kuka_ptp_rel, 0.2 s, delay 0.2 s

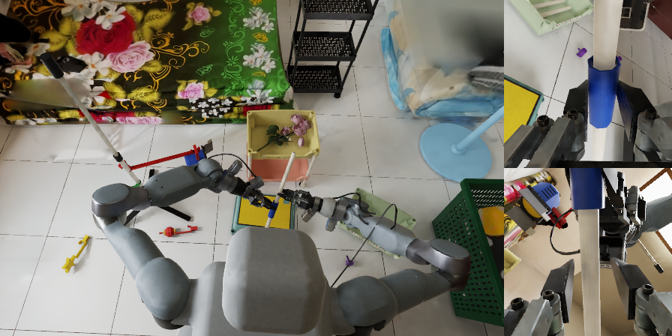R joints -7 28 -70 91 -80 -12 53, 423 -69 419, 25 97 4, -76 17 63, 34. L joints -8 -45 69 -90 -81 27 43, 384 -47 366, -22 -84 -50, -79 -14 59, 23. Camera -48 40 1535, 45 1 -89, 6 -100 2

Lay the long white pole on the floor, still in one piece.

R: PTP_REL {A1 6.01, A2 0.49, A3 0.05, A4 -0.72, A5 -3.63, A6 9.90, A7 0.25}
R: GRIP(34.3)
L: PTP_REL {A1 -2.17, A2 -0.36, A3 3.14, A4 0.04, A5 -1.60, A6 -1.37, A7 -0.14}
L: GRIP(0.0)
